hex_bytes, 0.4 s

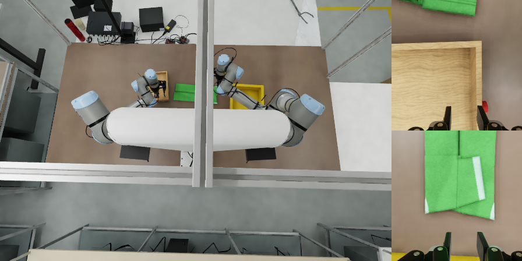R 193 1483 709, 1 99 -11, 10 11 99, 33. L -320 1580 658, 0 99 -10, 5 -10 -99, 34. Camera 1655, 0 98 21, 100 0 0

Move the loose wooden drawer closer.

7B87D17AC7A48077BB9DD75D83C80E8578087E19CB
